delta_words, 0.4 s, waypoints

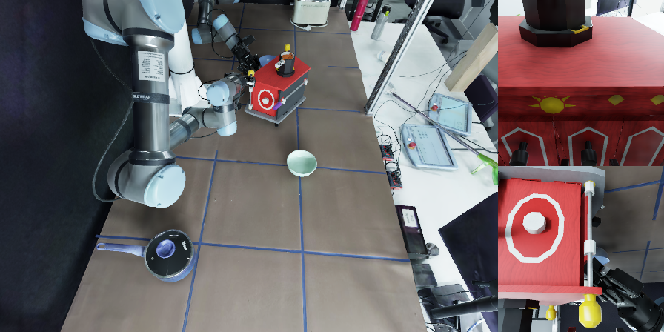R -5 730 982, 32 39 86, -94 0 35, 39. L 51 849 1146, 60 61 -52, -66 0 -75, 39. Camera 1024, 1 82 57, 100 -1 0

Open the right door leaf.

R right 0 close 1 L right 15 down 15 near 14 tipaway 0 close 1
